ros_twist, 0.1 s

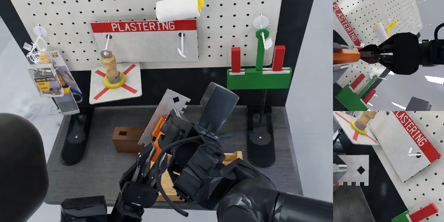R 455 -114 320, 87 28 -41, -1 -82 -58, 0. L 409 -71 253, 62 -47 63, -1 -81 -59, 24. Camera 9 -202 883, 63 14 -76, 8 -99 -12

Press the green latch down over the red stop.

right_twist: {linear: {x: 0.039, y: 0.006, z: -0.010}, angular: {x: 0.00, y: 0.00, z: 0.00}}
right_gripper: {position: 0.000}
left_twist: {linear: {x: 0.000, y: 0.000, z: 0.000}, angular: {x: 0.00, y: 0.00, z: 0.00}}
left_gripper: {position: 0.011}
